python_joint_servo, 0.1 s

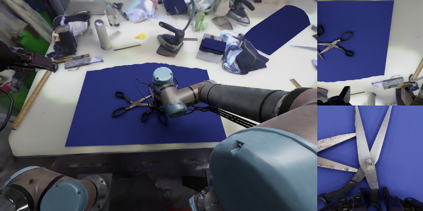R joints 110 -74 123 -139 -90 -172, 404 -20 18, 0 0 -100, 21 -98 0, 36. L joints 72 -127 113 -103 -82 -15, 369 364 413, 47 0 -88, 1 100 0, 87. Camera 65 12 747, 45 -3 -89, -3 -100 1
right.servo_j([1.916, -1.290, 2.143, -2.430, -1.574, -2.998])
right.gripper.move(0.036)
left.servo_j([1.260, -2.211, 1.973, -1.790, -1.431, -0.256])
left.gripper.move(0.087)

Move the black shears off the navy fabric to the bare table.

right.servo_j([1.915, -1.297, 2.139, -2.421, -1.574, -3.000])
right.gripper.move(0.035)
